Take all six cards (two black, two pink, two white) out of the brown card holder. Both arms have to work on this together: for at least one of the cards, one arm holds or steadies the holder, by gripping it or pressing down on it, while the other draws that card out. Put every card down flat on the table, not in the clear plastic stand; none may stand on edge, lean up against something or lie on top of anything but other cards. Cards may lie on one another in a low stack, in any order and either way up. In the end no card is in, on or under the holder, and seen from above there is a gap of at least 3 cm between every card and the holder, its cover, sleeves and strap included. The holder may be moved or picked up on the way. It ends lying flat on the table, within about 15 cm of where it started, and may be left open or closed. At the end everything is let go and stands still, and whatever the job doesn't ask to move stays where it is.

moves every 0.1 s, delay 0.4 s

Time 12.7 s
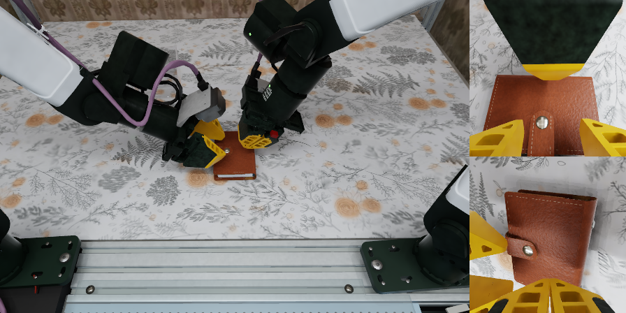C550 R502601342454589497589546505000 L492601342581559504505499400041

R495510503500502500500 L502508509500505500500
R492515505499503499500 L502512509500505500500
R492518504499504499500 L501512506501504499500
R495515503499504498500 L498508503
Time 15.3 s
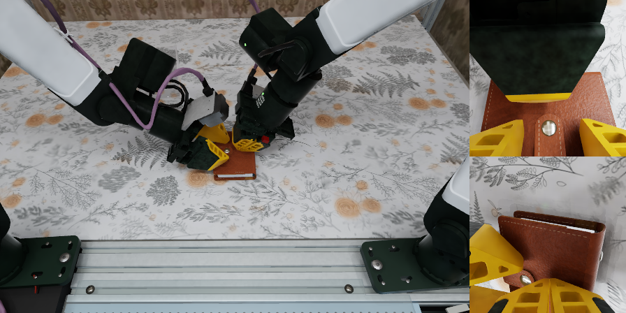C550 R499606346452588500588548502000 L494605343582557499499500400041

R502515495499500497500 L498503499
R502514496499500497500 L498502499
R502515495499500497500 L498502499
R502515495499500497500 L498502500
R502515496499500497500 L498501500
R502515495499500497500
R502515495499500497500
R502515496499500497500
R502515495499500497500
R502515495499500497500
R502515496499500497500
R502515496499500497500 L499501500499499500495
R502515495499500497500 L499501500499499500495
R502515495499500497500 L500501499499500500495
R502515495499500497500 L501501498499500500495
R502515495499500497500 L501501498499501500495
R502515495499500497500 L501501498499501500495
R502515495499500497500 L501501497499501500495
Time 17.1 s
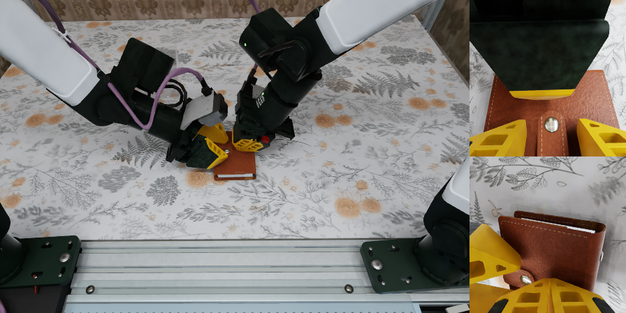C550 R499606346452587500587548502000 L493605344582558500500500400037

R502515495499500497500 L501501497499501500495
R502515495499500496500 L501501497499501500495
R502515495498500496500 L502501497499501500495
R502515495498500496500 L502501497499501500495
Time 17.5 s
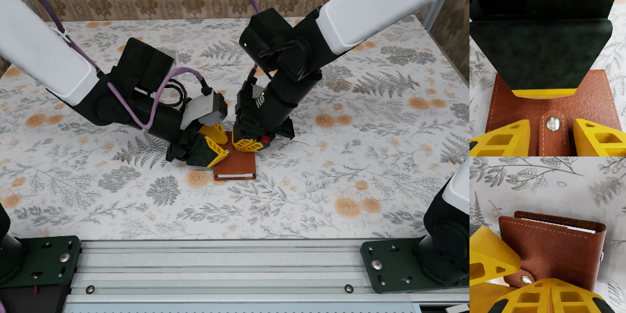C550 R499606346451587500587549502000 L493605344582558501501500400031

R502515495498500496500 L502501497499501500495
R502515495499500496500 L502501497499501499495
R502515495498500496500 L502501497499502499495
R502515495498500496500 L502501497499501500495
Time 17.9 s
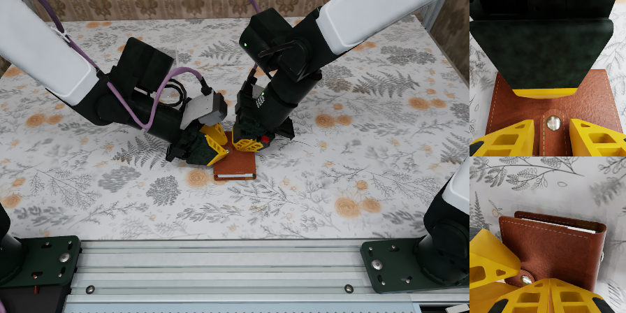C550 R499606346451587500587549502000 L493605344581558501501500400025

R502515495498500496500 L502501497499501500509
R503515495498500496500 L502501498
R502514495498500496500 L502501498
R502515495498500496500 L502501498
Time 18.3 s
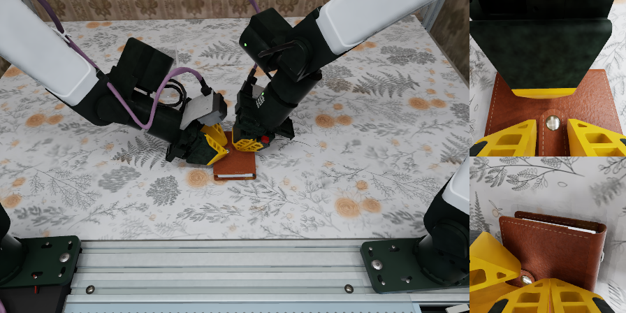C550 R499606346451587500587549502000 L493605344582558500501500400022

R503515495498500496500 L502501498
R502514495498500496500 L502501498
R502515495498500496500 L502501498
R502515495498500496500
R502514495498500496500
R502515495498500496500
R502515495498500496500
R502515495498500496500
R503515495498500496500
R502515495498500496500
R502515495498500496500
R502515495498500496500
R503515495498500496500 L499497500499501498500
R503515495498500496500 L498493500499501496500
R502515495498500496500 L497491499499501493500
R502515495498500496500 L496490499500501490500
R502515495498500496500 L496490499500501491500
R502515495498500496500 L499490499500501492500
R503515495498500496500 L501491499501502494500
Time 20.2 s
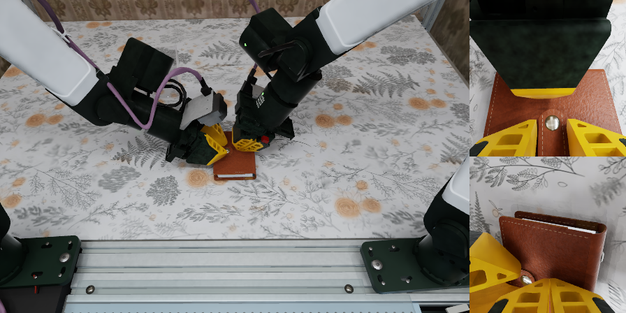C550 R499606346451587500587549502000 L493605344582558500501500400022

R503515495498500496500 L502491499501502494500
R503515495498500496500 L501492499501502495500
R503515495498500496500 L501491499501502495500
R503515495498500496500 L502492499501502495500
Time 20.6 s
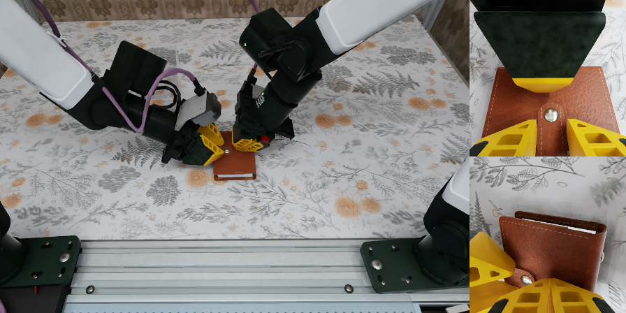C550 R499606346451587500587549502000 L491605344583555501502498400022

R503515495498500496500 L503492499501502496500
R503515495498500496500 L503492499501502496500
R503514495498500496500 L504492500501502496500
R503514495498500496500 L504492500501502497500
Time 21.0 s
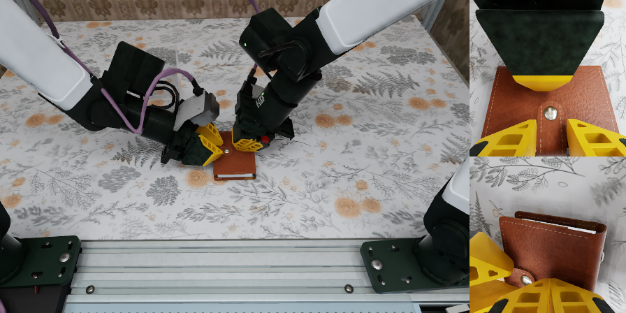C550 R499606346451587500587549502000 L491605343584554501502498400022

R503514494498500496500 L505493500502502497500
R503514494498500496500 L505493500502502497500
R503514495498500496500 L506496500502502500514
R503514495498500496500 L507499500502502503509
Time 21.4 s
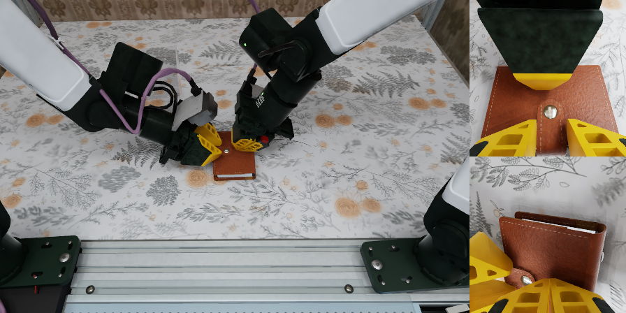C550 R498606346451587500587549502000 L490605343584554500502497400022

R503514494498500496500 L506500503502501504500
R503514494498500496500 L507502504503500505500
R503514495498500496500 L507505505503500507500
R503514495498500496500 L506505506504500507500
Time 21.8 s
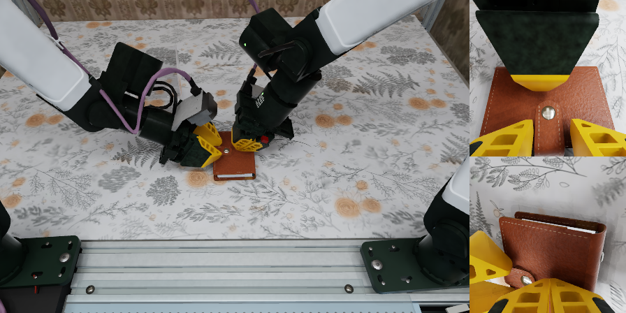C550 R498606346451587500587549502000 L490605343585553499501496400033

R503514495498500496500 L505505506504499506500
R503514494498500496500 L504505506504499505500
R503514495498500496500 L503505506504499505500
R503514494498500496500 L503505506504499505500
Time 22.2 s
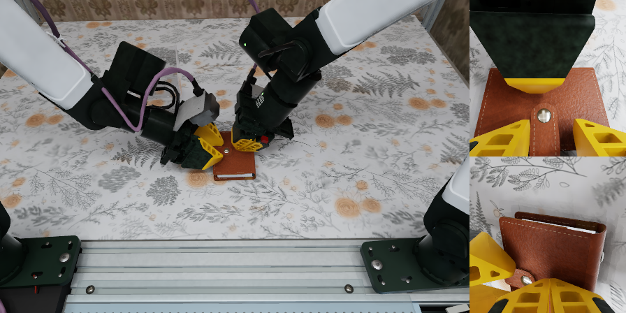C550 R498606346451587500587549502000 L491605342584555497500495400032

R503514494498500496500 L503505506504499505500
R503514494498500496500 L502505506504499505500
R503514494498500496500 L500505506503498504500
R503514494498500496500 L499504505502498503500
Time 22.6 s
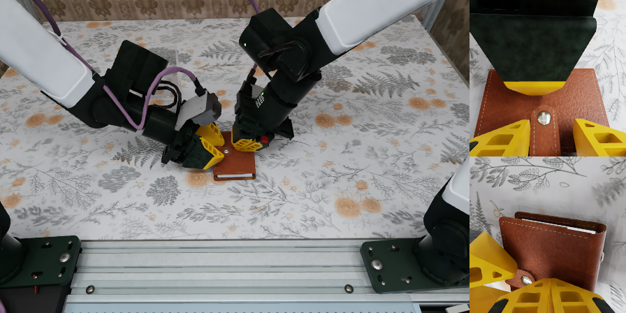C550 R498606346451587500587549502000 L492605342583555497500495400032

R503514494498500496500 L498504504501498502500
R503514494498500496500 L498503503
R503514494498500496500 L498503503
R503514494498500496500 L498503503
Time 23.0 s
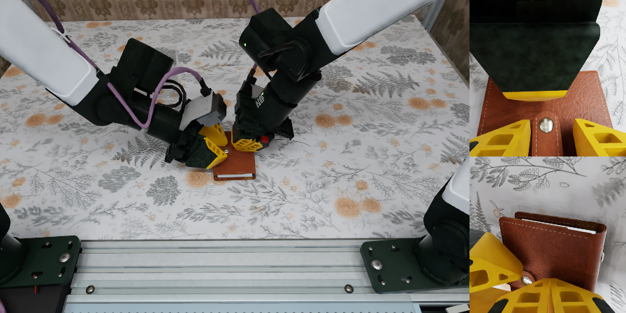C550 R498606346451587500587549502000 L493605343582557498499497400032

R503514494498500496500 L498503503
R503514494498500496500 L498503502
R503514494498500496500 L498503502
R503514494498500496500 L498503502
R503514494498500496500 L498503502
R503514494498500496500 L498503502
R503514494498500496500 L498503502
R503514494498500496500 L498503502
R503514494498500496500 L497505502
R503514494498500496500 L496508502
R503514494498500496500 L496508502
R503514494498500496500 L495507502
R503514494498500496500 L495507500499498502495
R503514494498500496500 L495507499499498502495
R503514494498500496500 L495507498498499502495
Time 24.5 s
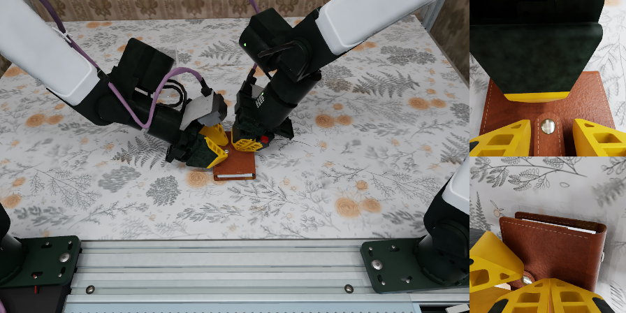C550 R498606346451587500587549502000 L493605343582557498498499400031

R503514494498500496500 L494507498498499502495
R503514494498500496500 L494507499498498502495
R503514494498500496500 L495507498498499502495
R503514494498500496500 L495507498498499502495
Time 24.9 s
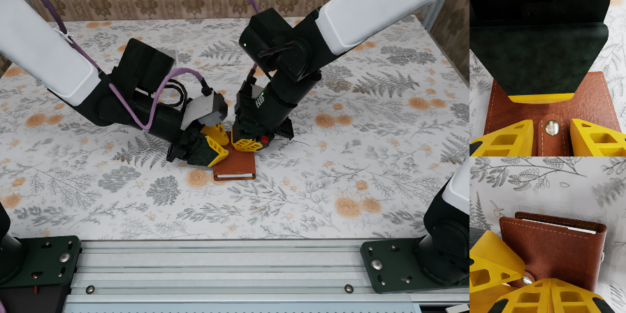C550 R498606346451587500587549502000 L493605344582557499499500400027

R503514494498500496500 L495507498498499502495
R503514494498500496500 L494507498498498502495
R503514494498500496500 L494507499498498502508
R503514494498500496500 L494507499498498502500
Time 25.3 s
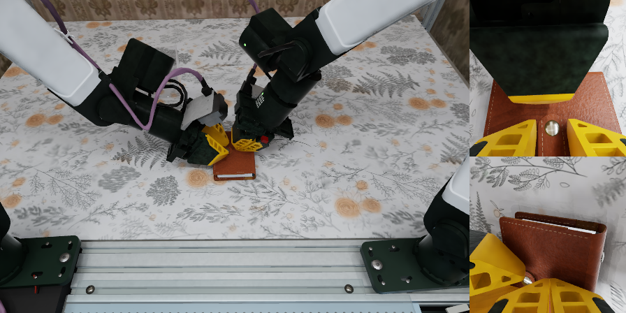C550 R498606346451587500587549502000 L493605344583556499499500400022

R503514494498500496500 L494507499498498502500
R503514494498500496500 L495507498498498502500
R503514494498500496500 L495507498498498502500
R503514494498500496500 L494507499498498502500
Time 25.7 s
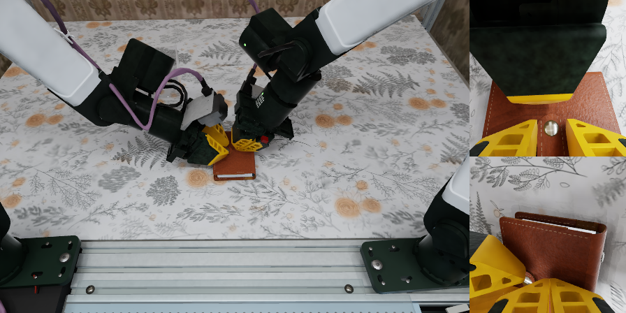C550 R498606346451587500587549502000 L493605343583556499498500400021

R503514494498500496500 L494507499498498502500
R503514494498500496500 L494507499498498502500
R503514494498500496500 L495507498498498502500
R503514494498500496500 L494507499498498502500
R503514494498500496500 L494507499498498502500
R503514494498500496500 L494507499498498502500
R503514494498500496500 L495507499498498502500
R503514494498500496500 L497500500498498500500
R503514494498500496500 L499493501498498498500
R503514494498500496500 L497490501498498494500
R503514494498500496500 L495487501498498490500
R503514494498500496500 L496487500498499491500
R503514494498500496500 L496488500499499492500
R504514494498500496500 L497488499499500493500
R505514494498500495500 L498488499499501493500
R505514494498500495500 L498488499499501493500
R505514493498500495500 L498488499500501493500
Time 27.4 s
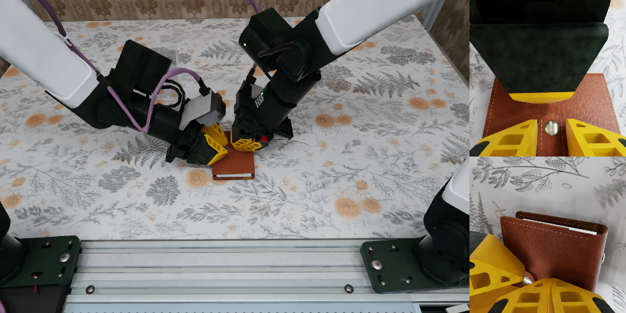C550 R498606346450587500587550502000 L493605344583555500500499400021

R506514493498500495500 L499488498500501493500
R507515493497501495500 L501489498500501494500
R508515492497501494500 L503489498500502496500
R509514492497501494500 L503490498501502496500
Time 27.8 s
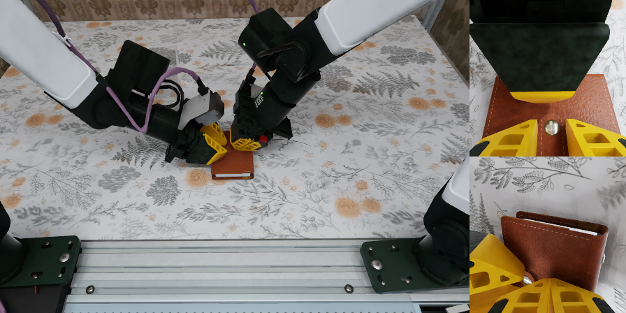C550 R497606346450586500586550503000 L492605344584554500501499400021

R509514492497501494500 L504491498501502497500
R509514492497501494500 L504491498501502497500
R509514492497501494500 L504491498501502497500
R509514492497501494500 L504492498502503497500
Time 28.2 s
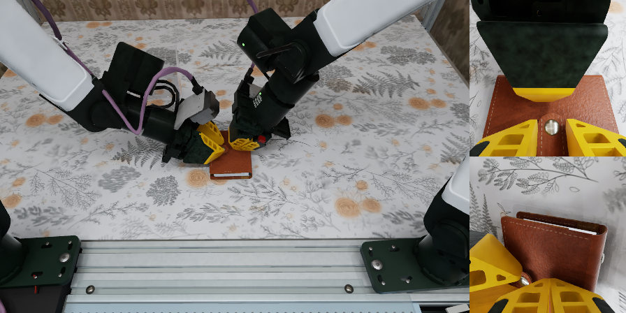C550 R497606346449586501586551503000 L491605344585552501502497400021

R509514492497501494500 L504492499502503497500
R509514493497501494500 L504493499502503497500
R509514492497501494500 L504493499502503498500
R509514492497501494500 L504494499501502498500
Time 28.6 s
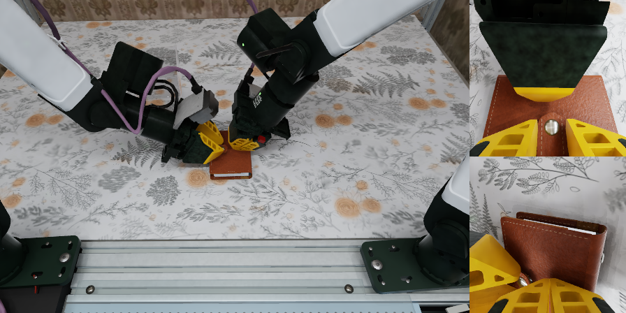C550 R497606346449586501586551503000 L491604344585552501503497400021

R509514493497501494500 L504495499501502498500
R509514493497501494500 L503495501501502498500
R509514493497501494500 L503496501
R509514493497501494500 L503496501
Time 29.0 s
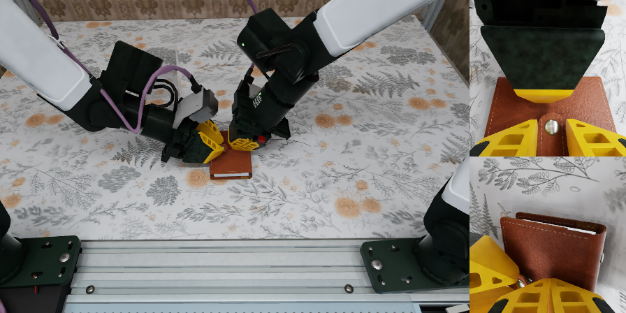C550 R497606346449586501586551503000 L491604344585552501503497400021

R509514492497501494500 L503497501
R509514493497501494500 L503498501
R509514493497501494500 L503498501
R509514493497501494500 L503499501
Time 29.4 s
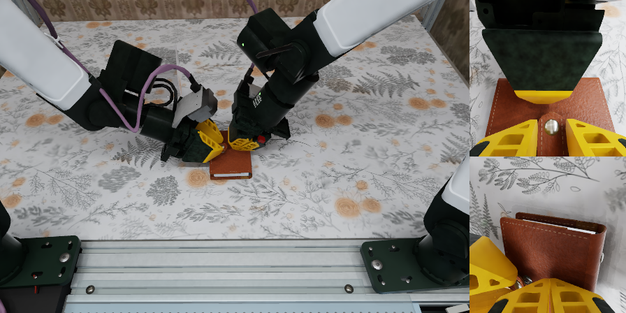C550 R497606346449586501586551503000 L491603344586551500502497400021

R509514493497501494500 L503499501
R509514493497501494500 L502499501
R509514493497501494500 L502499501
R509514492497501494500 L502500501
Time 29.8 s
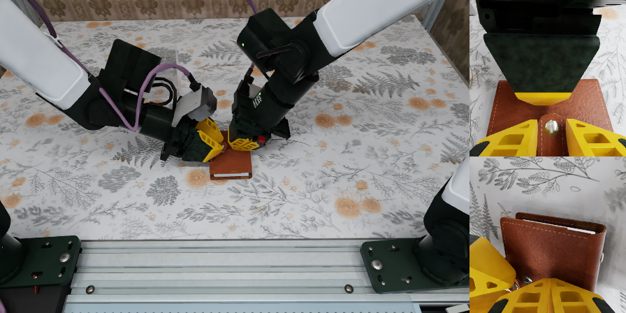C550 R497606346449586501586551503000 L491603344586550500501497400021

R509514493497501494500 L502500501
R509514493497500494500 L502500501
R509514493497500494500 L502500501
R509514493497501494500
R509514493497501494500
R509514493497500494500
R509514493497500494500 L495501501501499497500
R509514493497501494500 L488501501501499494500
R509514493497501494500 L483502501501499491500
R509514493497500494500 L480503501501499489500
R509514493497500494500 L480505499499499490500
R509514493497500494500 L479508499498498493500
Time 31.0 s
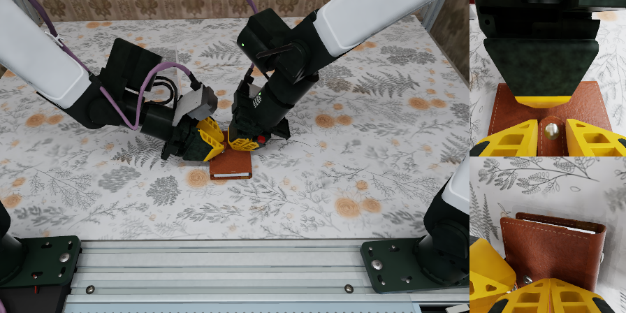C550 R497606346449586501586551503000 L492602344587549499501497400021

R510514492497500494500 L479511499497497495500
R510514492497501494500 L478513499497496497500
R510514492497501494500 L477515499496496498500
R510514492497500494500 L477517499495495499500
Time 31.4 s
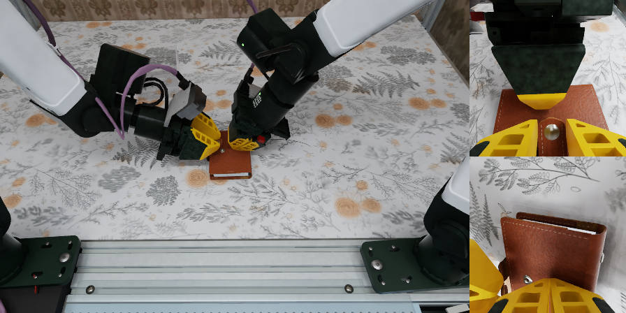C550 R497606346449586501586551503000 L490600344592538498497501400021

R510514492497500494500 L479518499494494501500
R510514492497500494500 L481519499494494503500
R510514492497500494500 L482519499493493505500
R510514492497500494500 L482520499492493505500
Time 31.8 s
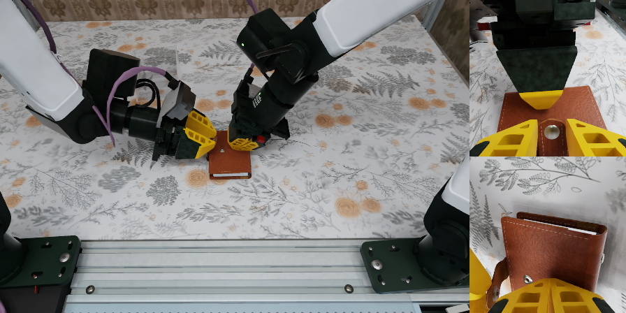C550 R496606346449586501586551503000 L488599344595531496495504400021

R510514492497500494500 L482520499492493505500
R510514492497500494500 L483520499492493506500
R510514492497500494500 L485520499492493506500
R510514492497500494500 L488520499492494507500
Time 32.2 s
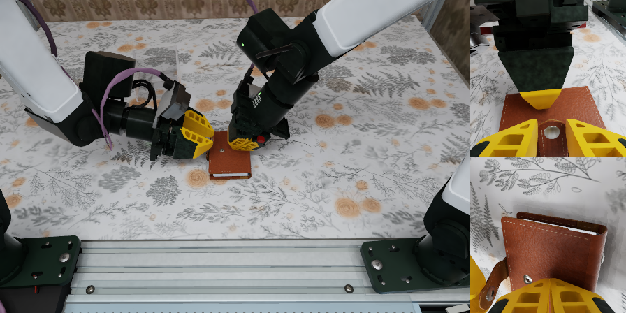C550 R496606346449586501586551503000 L488599344595529496494505400021

R510514492497500494500 L490520499492494507500
R510514492497500494500 L493519499493495507500
R510514492497500494500 L495516499493496506500
R510514492497500494500 L497514498494497506500
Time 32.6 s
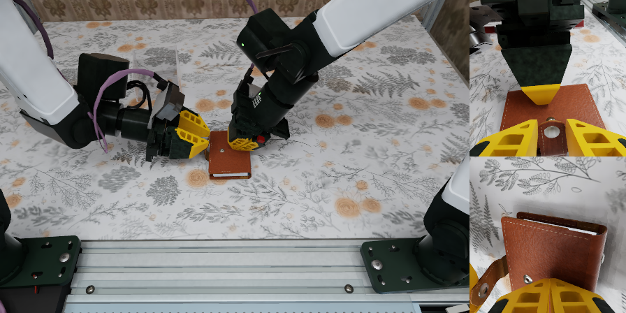C550 R496606346449586501586551503000 L485599344596528497495505400021

R510514492497500494500 L499508499496498504500
R510514492497500494500 L499507499497498503500
R510514492497500494500 L499507499497498503500
R510514492497500494500 L499507499497498503500
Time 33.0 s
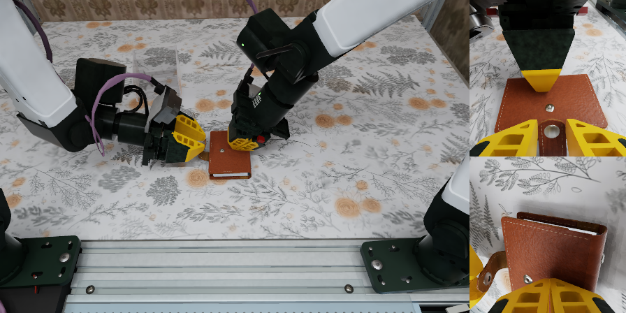C550 R496606346449586501586551503000 L484601344595530499498502400021

R510514492497500494500 L499506500498498503500
R510514492497500494500 L498506500498499503500
R510514492497500494500 L499506500499499503500
R510514492497500494500 L499505500
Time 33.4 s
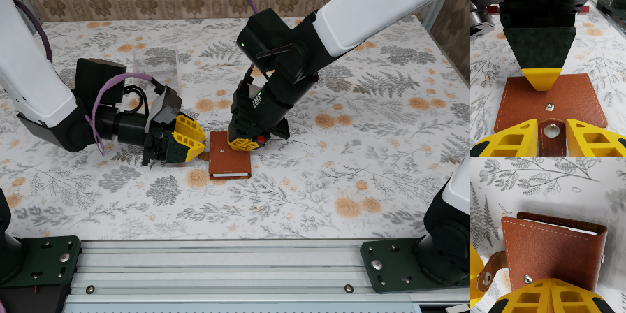C550 R496606346449586501586551503000 L484601344595530499499501400021

R510514492497500494500 L499505500
R510514492497500494500 L499505500
R510514492497500494500 L499504500
R510514492497500494500 L499504500
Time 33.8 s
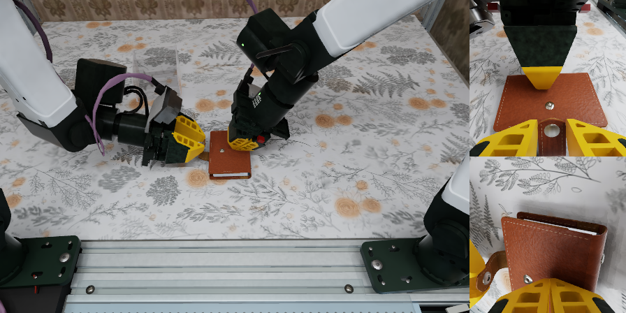C550 R496606346449586501586551503000 L483602344595531499499500400021

R510514492497500494500 L499504500
R510514492497500494500 L499503500
R510514492497500494500 L500503500
R510514492497500494500 L500503500
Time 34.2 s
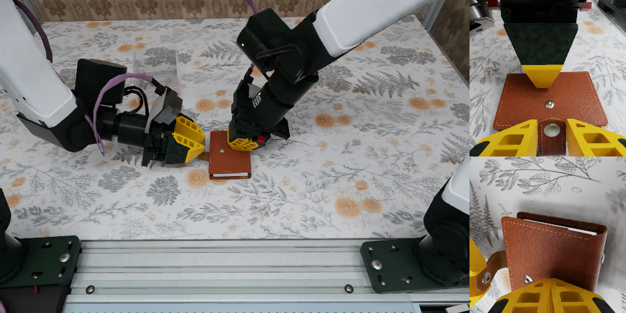C550 R496606346449586501586551503000 L483602344595531499499499400021

R510514492497500494500 L500503500
R510514492497500494500 L500502500
R510514492497500494500 L500502500
R510514492497500494500 L500502500
R510514492497500494500 L500502500
R510514492497500494500 L500502500
R510514492497500494500 L500502500
R510514492497500494500
R510514492497500494500
R510514492497500494500
R509499494497500494500 L500501500500500501535
R507484496497500494500 L500501500500500501535
R505477498497500494500 L502495499502502498520
R519475499498500492500 L505488500505504495500
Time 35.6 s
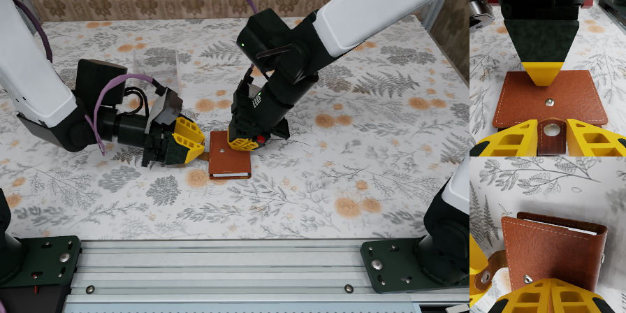C550 R496606346449586501586551503000 L483602344595532499500499400021

R530475500500500492500 L505487500506504494500
R540475501502499493500 L505487500506504494500
R545473503503499493500 L504491500506504497500
R548475502503498492500 L502497500505504501500
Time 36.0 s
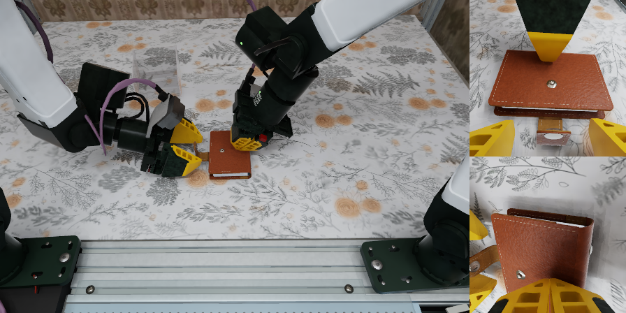C550 R499605346455589498589545500000 L482607344592539502505493400055

R549480498502497491500 L500503500503503505500
R551482496501496490500 L498506501502502508500
R551482494501496490500 L498506504502501509500
R548482494501496491500 L499506506502500509500
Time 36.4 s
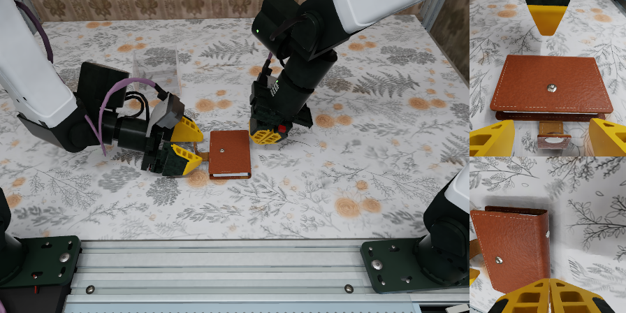C550 R510601347462593499593538498000 L482606344593537501503497400055

R536484493501496493500 L499505505502500508500
R531486493501496494500 L500502504502500506500
R527487493500496495500 L501499504502500504500
R527486494501496496500 L502498505501499503500
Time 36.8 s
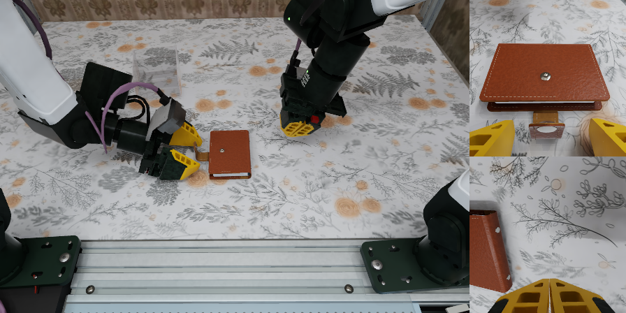C550 R523599348471596499596529498000 L481609343590543499501496400055

R524485495501497496500 L502498505
R520485495502497497500 L502498505
R517486495501497498500 L501498504
R515486495502498498500 L501498503
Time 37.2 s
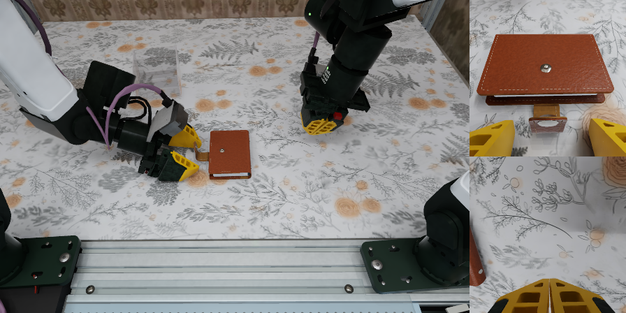C550 R532598347477597499597523499000 L480610343589546499500497400055

R514486495501498498500 L501498502
R513486496502498499500 L501498502
R513486496 L501498501
R510486497 L501498501
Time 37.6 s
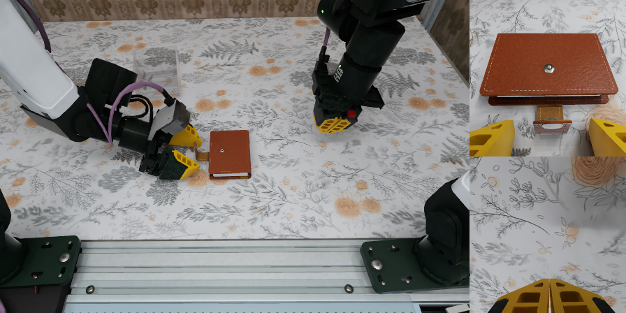C550 R537598347481598498598519500000 L480610344588548499501497400055

R507487496 L501498500
R505488495 L501498500
R505488495
R505488495
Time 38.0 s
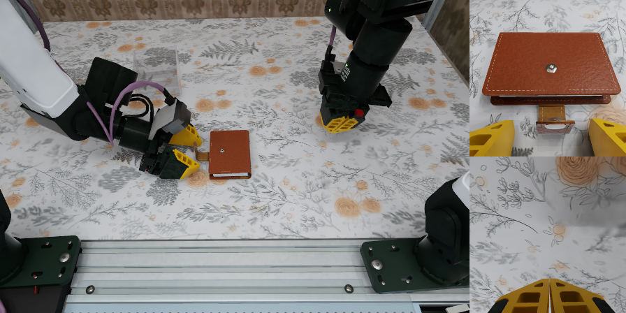C550 R540597347483598498598517500000 L481610344587549500501497400055

R505488495
R504490496
R502494497
R500498498
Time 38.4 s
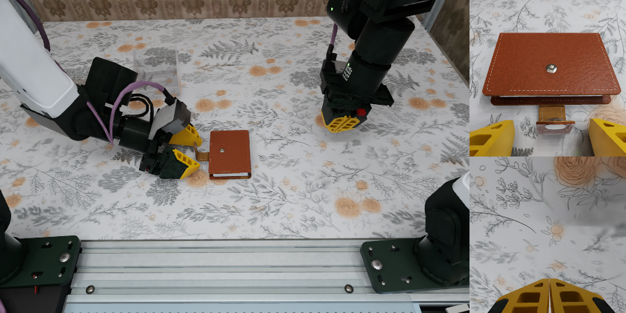C550 R540596347483598499598517501000 L481610344587549500501497400055

hold
R499499502
R499499502
R499499502
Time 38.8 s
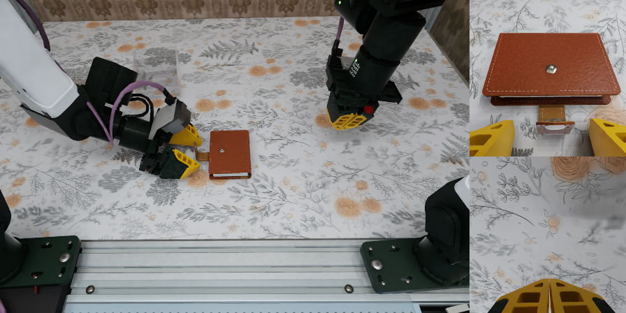C550 R541594346483598499598517502000 L481610344587549500501498400055

R499499502
R499499503
R499499503
R499499502
R499499502
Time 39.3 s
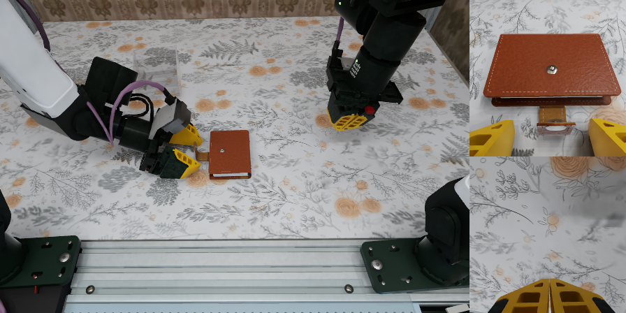C550 R542594346483598499598517502000 L481610344587549500501498400055

R499499502 L506500499
R499499502 L511500499
R499499502 L515500499
R499499502 L515502503
R499499502 L510502507
R499499502 L506502508501497502500
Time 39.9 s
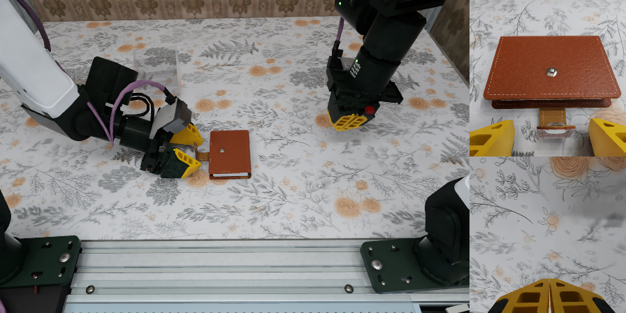C550 R542594346483598499598517502000 L482609343588548499500498400055

R499499502 L503500507500497502500
R499499502 L503497507500497502500
L508490507500497502500
L512484507501497502500
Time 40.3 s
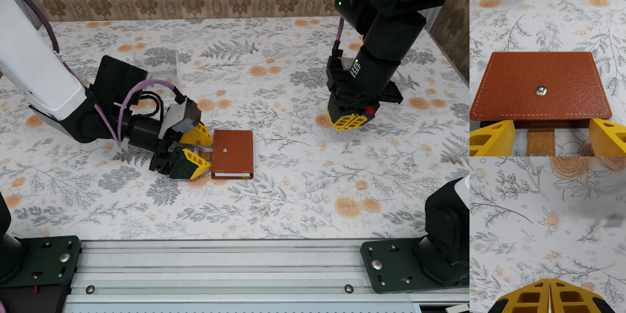C550 R542594346483598499598517502000 L486607342589546497498498400055

L519482506500497505500
L523484505499497508500
L529494505497496514500
L532503504496495518500
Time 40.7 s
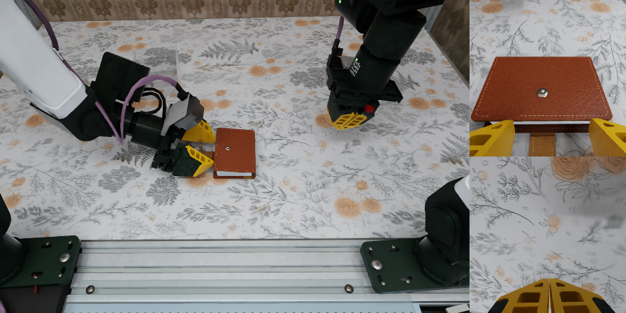C550 R541594346482598499598518502000 L488605343589546498498499400055

L533516504496494522500
L530527503495493525500
L515534504494492522500
L509541505494492520500
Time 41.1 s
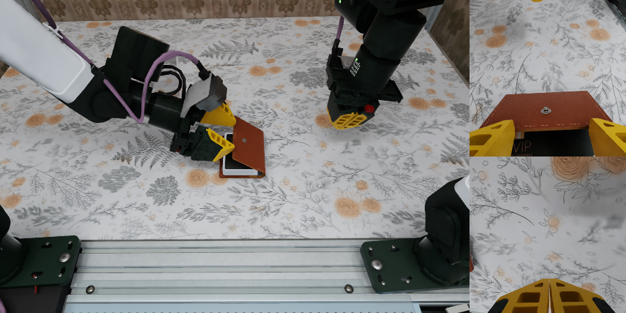C550 R541594346482598499598518502000 L501594344588547497495503400055

L506543505495493517500
L511539506497494515500
L508530505498495511500
L505527506499496509500
